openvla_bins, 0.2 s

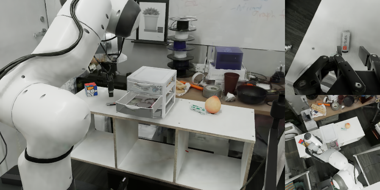R -156 -9 1275, 0 92 40, -17 -39 90, 41. Camera 561, 0 -92 -40

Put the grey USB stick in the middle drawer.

128 134 131 128 128 128 117
